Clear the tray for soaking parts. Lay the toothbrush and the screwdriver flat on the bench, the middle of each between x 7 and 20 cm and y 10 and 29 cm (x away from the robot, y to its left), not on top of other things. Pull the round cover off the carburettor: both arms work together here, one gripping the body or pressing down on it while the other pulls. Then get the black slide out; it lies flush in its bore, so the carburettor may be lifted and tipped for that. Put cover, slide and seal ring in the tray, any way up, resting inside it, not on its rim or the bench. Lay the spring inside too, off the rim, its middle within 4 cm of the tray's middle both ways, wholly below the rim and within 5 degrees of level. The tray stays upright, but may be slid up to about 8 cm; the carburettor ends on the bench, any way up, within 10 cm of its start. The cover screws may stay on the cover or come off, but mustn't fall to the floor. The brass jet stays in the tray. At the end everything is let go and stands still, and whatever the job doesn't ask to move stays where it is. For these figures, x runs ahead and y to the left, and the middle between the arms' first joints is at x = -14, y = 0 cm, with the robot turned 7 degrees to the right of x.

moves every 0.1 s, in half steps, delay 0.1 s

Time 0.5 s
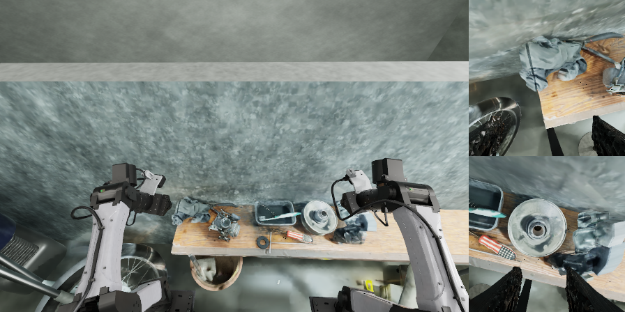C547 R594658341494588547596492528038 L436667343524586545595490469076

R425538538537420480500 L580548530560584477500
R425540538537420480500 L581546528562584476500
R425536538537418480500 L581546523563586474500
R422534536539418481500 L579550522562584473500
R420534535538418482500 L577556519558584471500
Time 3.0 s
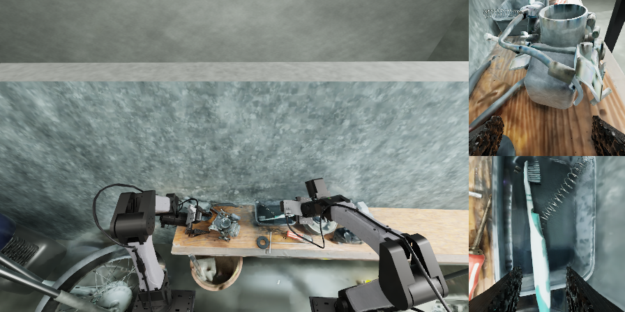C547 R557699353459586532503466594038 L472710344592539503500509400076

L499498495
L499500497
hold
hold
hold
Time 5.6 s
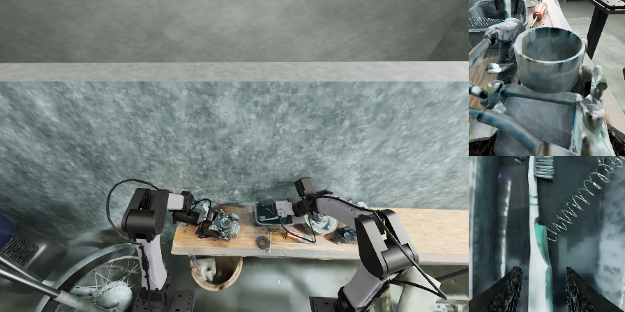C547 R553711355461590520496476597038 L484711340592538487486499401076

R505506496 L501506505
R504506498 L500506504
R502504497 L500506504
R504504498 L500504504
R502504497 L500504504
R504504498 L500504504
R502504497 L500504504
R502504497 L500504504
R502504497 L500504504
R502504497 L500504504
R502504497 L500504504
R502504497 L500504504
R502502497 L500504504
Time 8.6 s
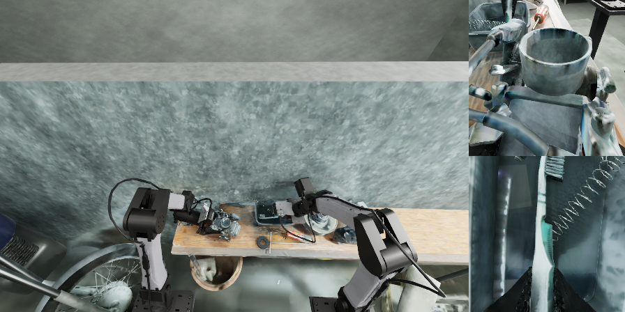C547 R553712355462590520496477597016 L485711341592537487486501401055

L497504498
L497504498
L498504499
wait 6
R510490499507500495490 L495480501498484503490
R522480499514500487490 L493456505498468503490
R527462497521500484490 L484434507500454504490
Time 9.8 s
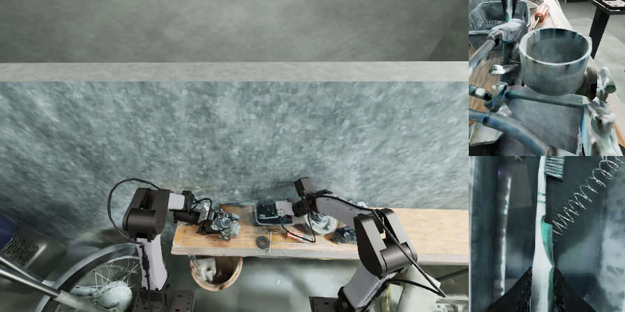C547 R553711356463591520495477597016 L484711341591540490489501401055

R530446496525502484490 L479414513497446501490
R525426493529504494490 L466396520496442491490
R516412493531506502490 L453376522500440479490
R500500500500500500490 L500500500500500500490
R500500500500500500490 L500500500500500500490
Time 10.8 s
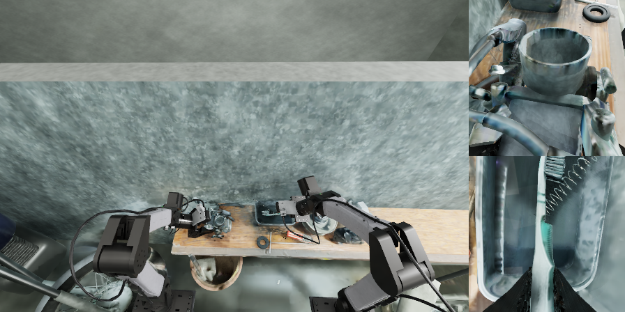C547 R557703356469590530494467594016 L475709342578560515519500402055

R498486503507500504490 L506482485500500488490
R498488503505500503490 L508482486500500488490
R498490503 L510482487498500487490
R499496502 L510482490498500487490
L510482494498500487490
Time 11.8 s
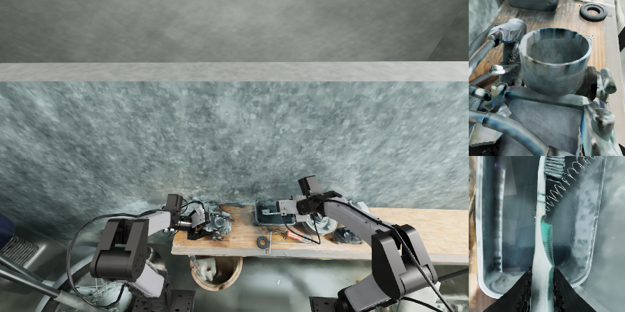C547 R557702356469590532495465594016 L474709340578561515520499402055

L508484502503502490490
L509484505505502491490
L508486507505502491490
L505488507506502494490
L503490506505502496490
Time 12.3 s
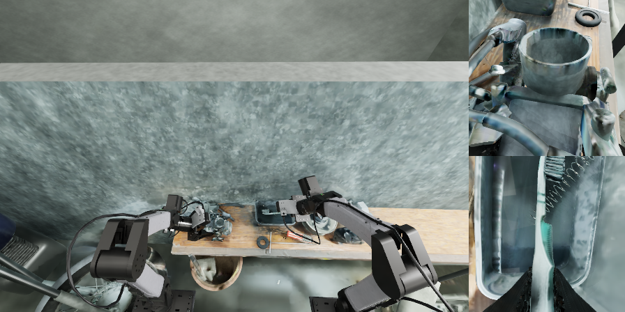C547 R557702356468589532495465593016 L475708339580558514519497402055

L502494508
L499496509
L499496509
L499496509
L499496509
R500482500506502501490 L496468507507496495490
R501462498511502504490 L493440505511492485490
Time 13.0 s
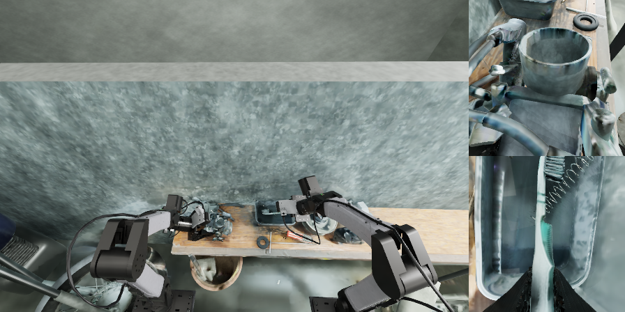C547 R557701356468589532495464593016 L476707338581557513519497402055

R495446497515504506490 L480414502511484481490
R489440498517504507490 L471404495507476479490
R460450493507504508490 L454412480497468485490
R435460486498502511490 L441426471490460490490
R407470481493500512490 L429438466483454493490
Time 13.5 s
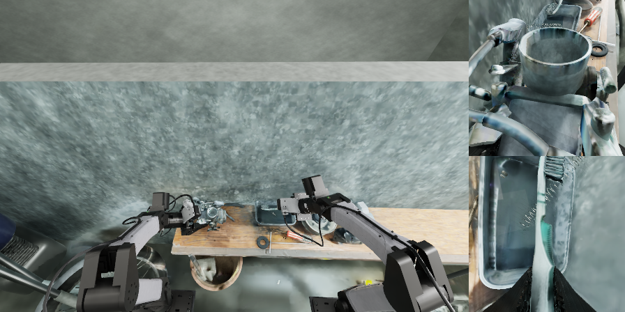C547 R552692354463584539495456590016 L468688342581547534535508407055

R397468487493502512490 L425446466481452494490
R384478489491506511490 L424448468479452493490
R377494489488508509490 L425444471481452494490
R376512491487510506490 L425432478485452494490
R375514497489512507490 L422420483490452497490
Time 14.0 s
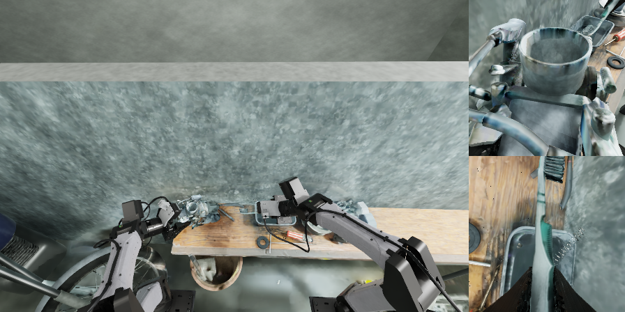C547 R527688347453582532492460591016 L451677337567547557564501423055

R372506505492512509490 L421418485492452498490
R367498511496512511490 L422422483490452497490
R362498511498512512490 L431432484490456497490
R362502508498512511490 L440440484490460497490
R360506507498512511490 L455454486492470498490
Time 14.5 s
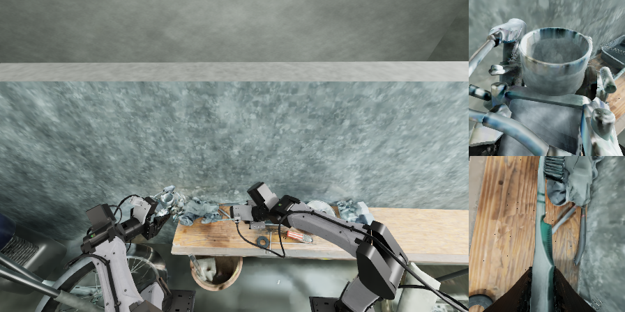C547 R501689342448581526493466594016 L435662336547547575585500447055

R360508507498512512490 L465466489492476498490
R362518511498512512490 L479480493494484499490
R364528512498512512490 L489488496495490501490
R366546513498510512490 L492492498496494502490
R368558514498508512490 L494490499497494505490
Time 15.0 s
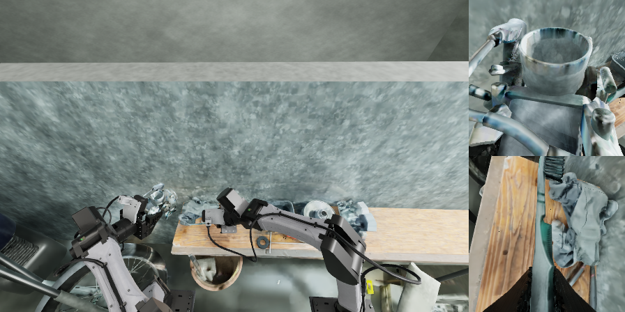C547 R474692338441578521494470595016 L432659335542547577589496454055

R376568514498508511490 L491490499497494505490
R383572518498508511490 L491490499499494506490
R417572519500508504490 L490492501499496506490
R448574523499510497490 L493498500497496505490
R474562522500510496490 L493502500
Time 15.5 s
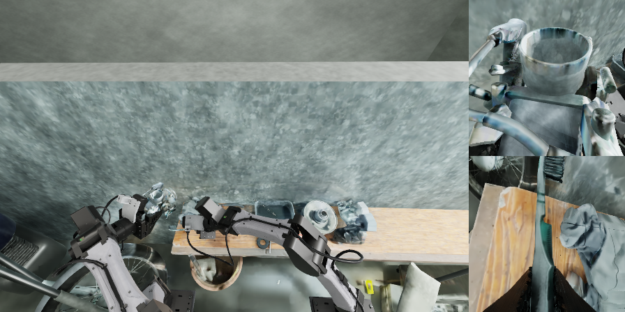C547 R457706337439577518494473596016 L431657335541548578589497455055

R483550522502510497490 L496504500
R486540520502508497490 L497504501
R486536520504508498490
R486532520504508498490
R486530520504508498490
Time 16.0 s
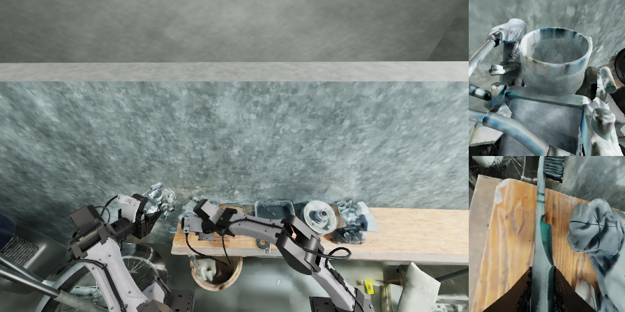C547 R456710338440579517494475597016 L430658335539550578590497457055

R486526520505508499490
R486524520505508499490
R487524518505508499490
R487526518505508499490
R491524516503506499490
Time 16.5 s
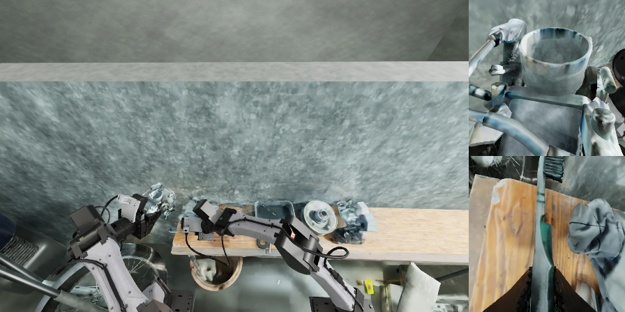C547 R455711339441578518495474596016 L430658335539550578590497457055

R495514509
R495502504
R494492503
R495492501
R498496499
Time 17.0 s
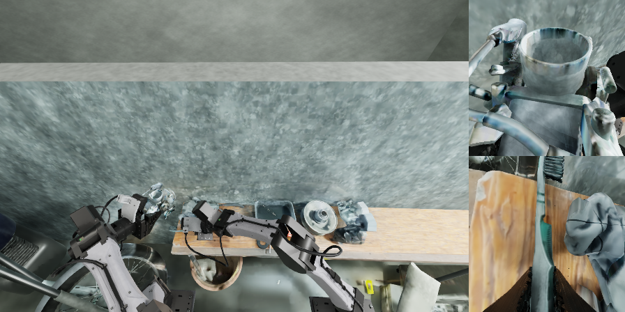C547 R455713340441578520497473596016 L430658335539550578590497457055

hold
R502502497
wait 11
R503508499
R503514499
R503518499
R503520499
R503520499
R503520499
R505522499499500497516
R505522499499500497516
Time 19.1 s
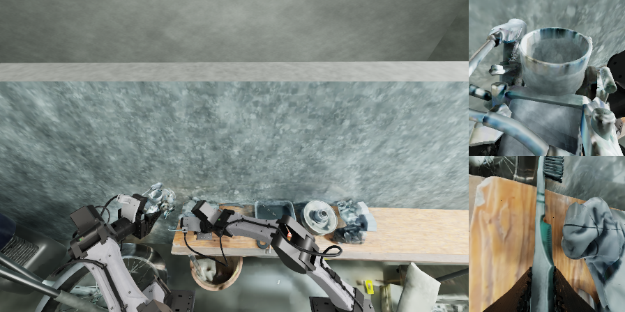C547 R454713340440578521497472596017 L430657335539550578590498457055

R505520499499500497514
R503516499
R503510499
hold
R500464500501500505500
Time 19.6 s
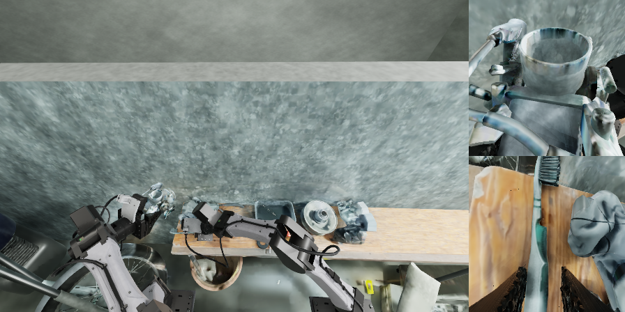C547 R455716340441579520497473596031 L430657335539550578590498457055

R500426500506502510500
R518410505503510515500
R536394509499520518500
R555384517495532520500
R557374530494540527500
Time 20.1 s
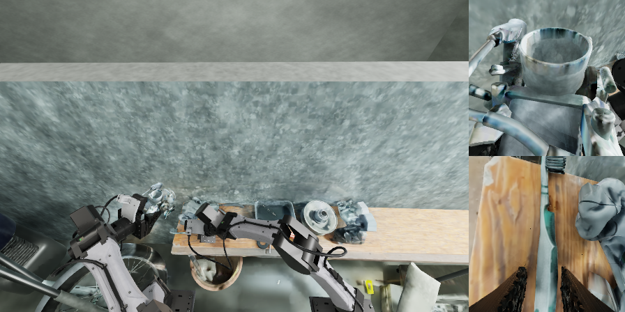C547 R460714337443579520502476597031 L430657335539550578590498457055

R565380544493548528500
R573392558493554528500
R579408568490558529500
R583420573489560528500
R586426584488564530500
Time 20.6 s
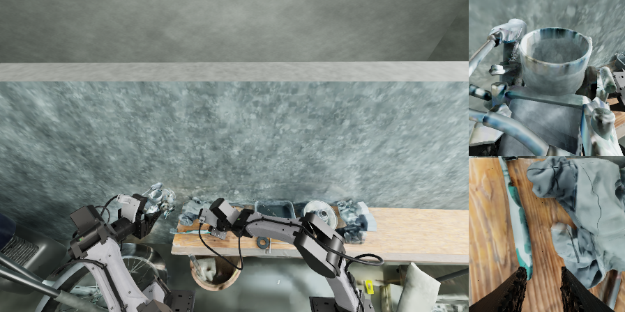C547 R475706344444577531532486594031 L430657335539550578590498457055

R589430590488566530500
R569444577491554525500
R547460559494542519500
R525464537497528514500
R516468528498520511500
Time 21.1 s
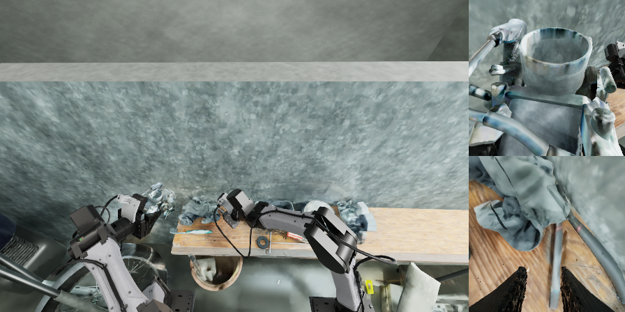C547 R489706356450577540560498580031 L430657335539550578590498457055

R511468520501514510500
R509466517502510508500
R509466517503508506500
R509466517506506506500
R507466516506506506500
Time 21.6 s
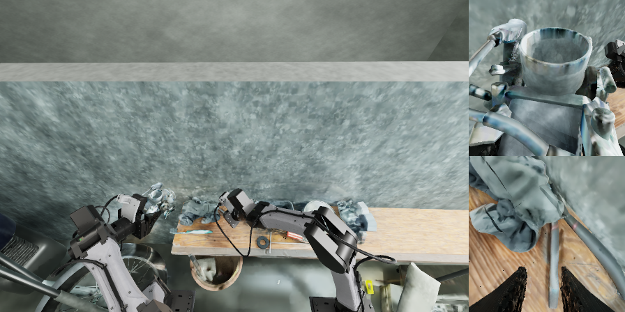C547 R489706356450576540562500578031 L430657335539550578590498457055

R507466516506506506500
R507466516506506506500
R503466511504504505500
R500470507504502505500
R496476502
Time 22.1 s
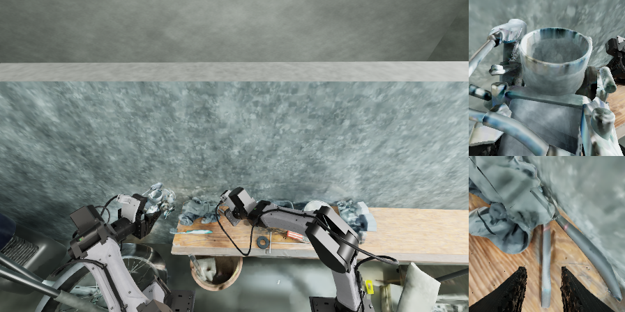C547 R490704358450575543564500576031 L430657335539550578590498457055

R497486501
R498496499
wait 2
R501516498498500496500
R506532497497498494500
R506548497493498492500
R506560497493498489500
R506562497493498489500
R506572497491498488500
R506578497489498487500
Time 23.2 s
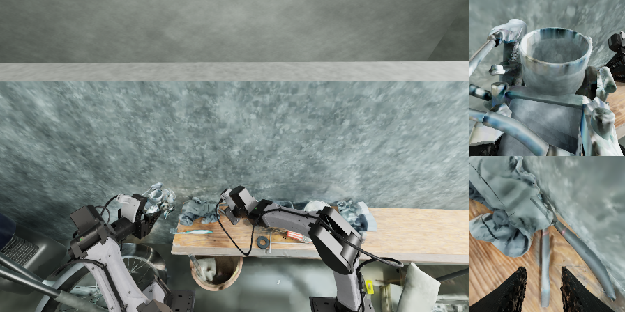C547 R490703358449575543565500576031 L430657335539550578590498457055

R506580497489498487500
R505574496491498488500
R504564498493498489500
R503562499493498489500
R503564499493498489500
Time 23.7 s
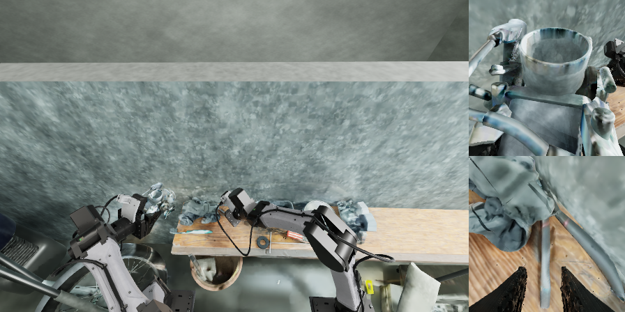C547 R490708358452577541565500576031 L430657335539549578590498457055

R503566499493498489500
R502556501493498492500
R499548502493498492500
R499544502495498493500
R499542502495498493500
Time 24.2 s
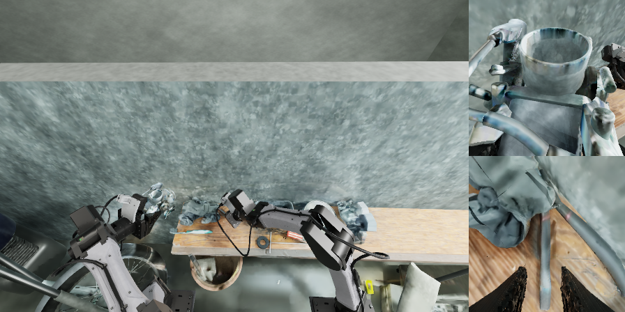C547 R491711358453578540565500576031 L430657335539549578590498457055

R499542502495498493500
R499542502495498493500
R503538499495498493500
R503526499
R502508501
hold
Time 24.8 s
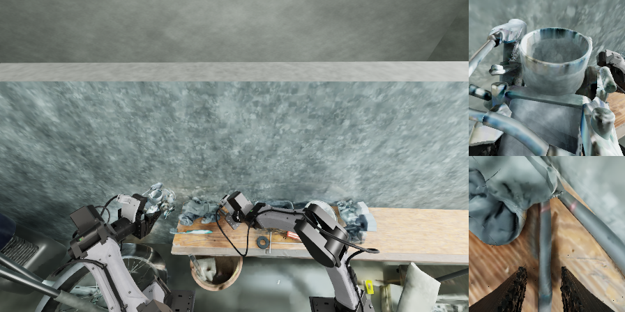C547 R491716358455581539565500576031 L430657335539549578590498457055

hold
R502502497
R502502497
R502502497
R502502497
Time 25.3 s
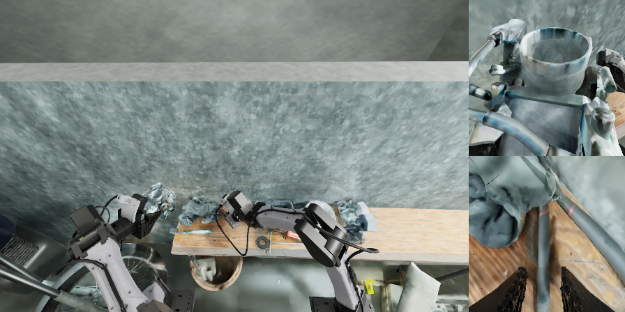C547 R491716358455580539564499577031 L430657335539549578590498457055

R502502497
R502502497
R502502497
R502502497
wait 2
R499500497500500500494
R499500497500500500494
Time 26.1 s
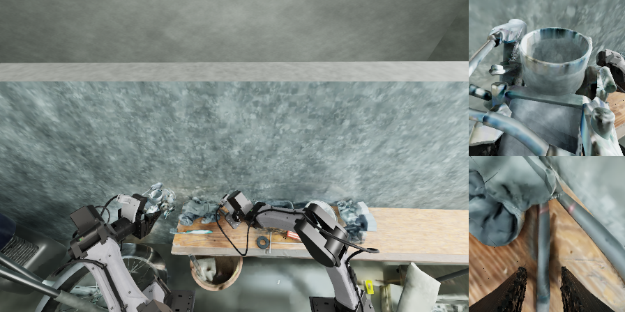C547 R491716358455581538564499577029 L430657335539549578590498457055

R499500497500500500488
R499500497500500500488
R499500497500500500488
R499500497500500500491
R500500500500500500493
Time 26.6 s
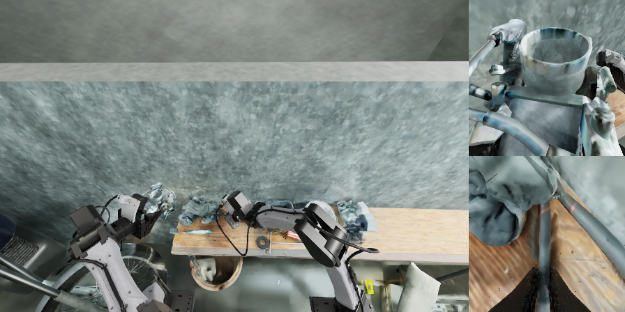C547 R491716358455581538564499577011 L430657335539549578590498457055

R502500501500502500494
R502500501500502500495
R502500501500500500495
R500500500500500500504
hold
hold
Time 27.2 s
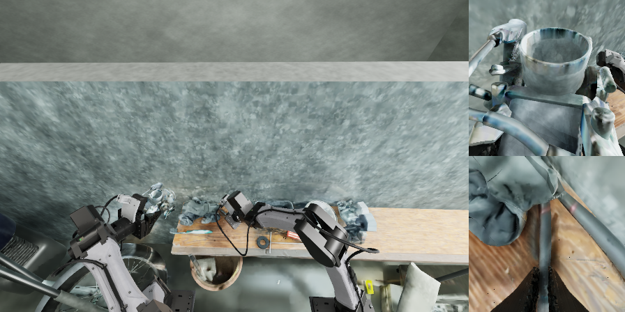C547 R491716358455581538564499577011 L430657335539549578590498457055

hold
R493500500
R488500500
R481500501
R476500502
R474500506
R472500505
R476500505
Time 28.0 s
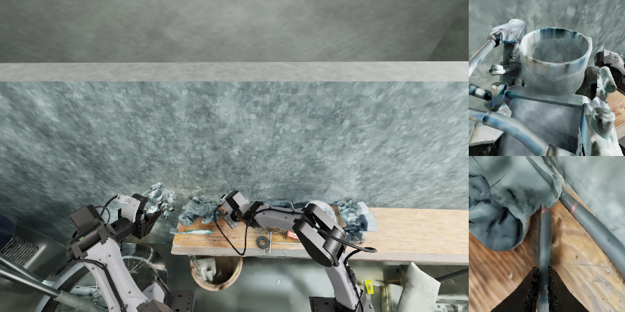C547 R488716358455581537564500577011 L430657335539549578590498457055

R476500505
R475498504
R476500505
R481500505
R486500504
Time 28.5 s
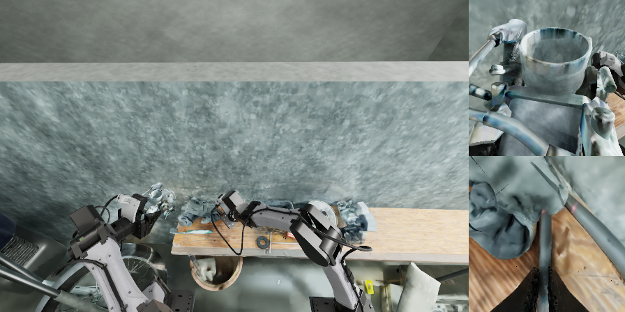C547 R486716358456582537564499577011 L430657335539549578590498457055

R488498505
R488498505
R488498505
R491500504
R494498503
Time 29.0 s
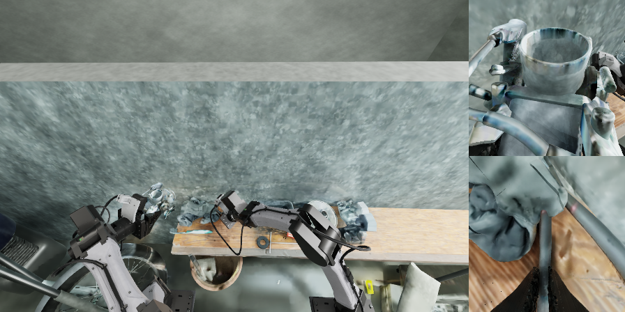C547 R485716358456582537564499577011 L430657335539549578590498457055

R495498504
R495498504
R497498505
R498498503
R500498504
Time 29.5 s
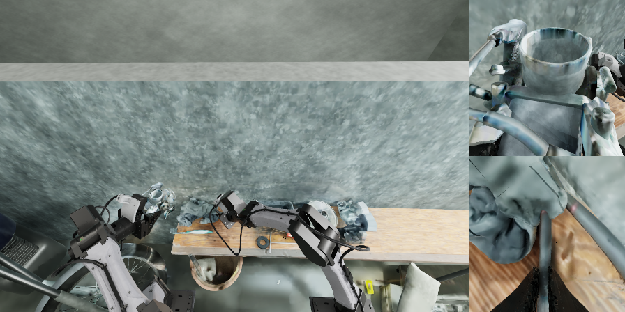C547 R485716358456582538564499577011 L430657335539549578590498457055

R498498503
R498498503
R498500503
R498498503
R498498503
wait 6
R497498505502500501514
R495498509502500501508
R491498508502500501510
R487500502
R485500498498498496510
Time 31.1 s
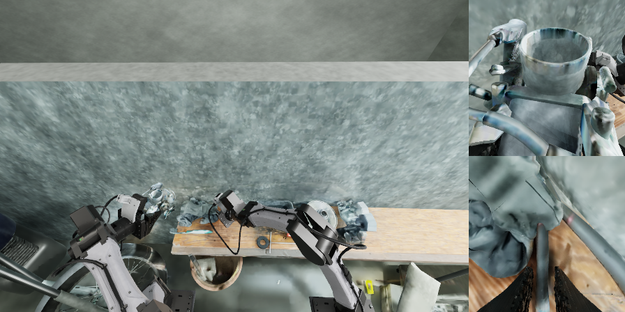C547 R482716361454579541565499576023 L430657335539549578590498457055

R485502498496498495507
R492504491494496494500
R496508484491496492506
R498514480490494490506
R499516478490494490500
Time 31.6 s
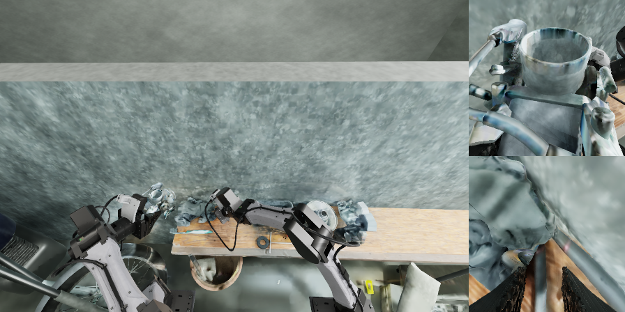C547 R478713365452576544567499575035 L430657335539549578590498457055

R501520475489494487505
R504522472487494486505
R506522473487494486500
R510522471487494486500
R515522470487496486500
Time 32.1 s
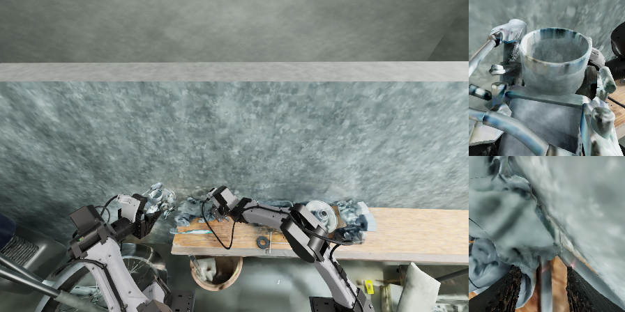C547 R475713366451575544566499575040 L430657335539549578590498457055

R518524469487496486500
R517522471487496486500
R517522471487494486500
R517522471488494484500
R516520472489494487500
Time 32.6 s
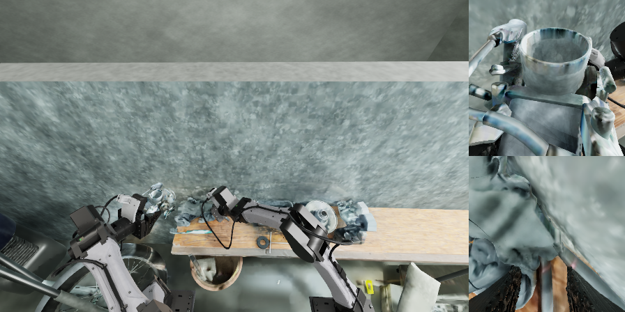C547 R475713365452577543566499575040 L430657335539549578590498457055

R514518476491494488500
R514516480492496491500
R513514482493496492500
R512514486495496493500
R511512488497496494500
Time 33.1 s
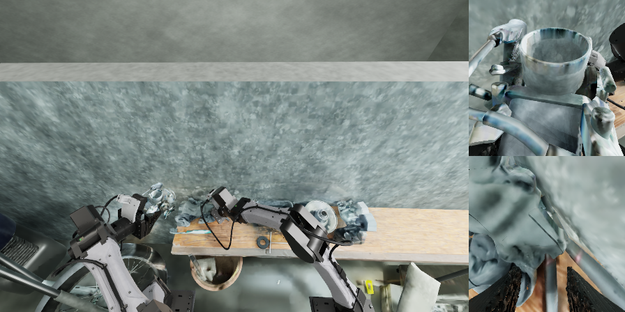C547 R475714364454578541566499575040 L430657335539549578590498457055

R510510490496498495500
R510510490496498495500
R509510492496498495500
R509510492
R509510492
R509508492
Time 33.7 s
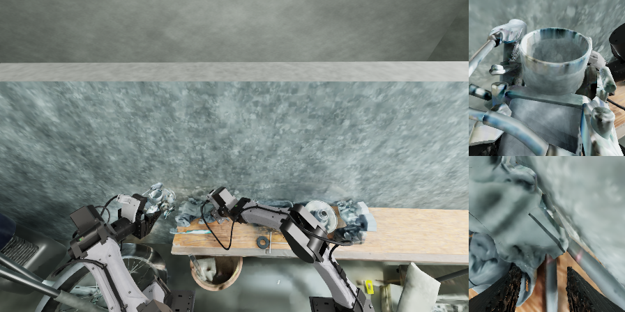C547 R475714364454579541565499576040 L430657335539549578590498457055

R513492489496500495500
R516474484496498495500
R518472480497486485461
R516472479498476476461
R512472486501466470483
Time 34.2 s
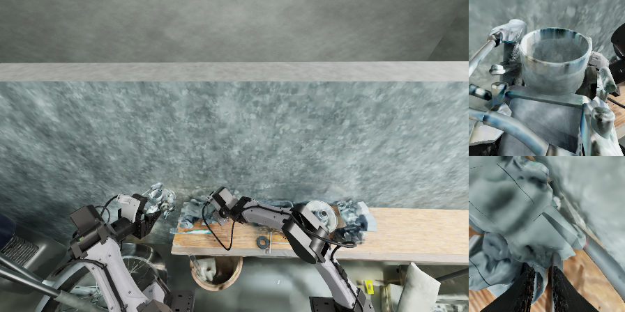C547 R478714359458584534560497580010 L430657335539549578590497457055

R508476493505462468492
R500478500506458469492
R495490501506456469492
R493496500505458471492
R494498499506462473492
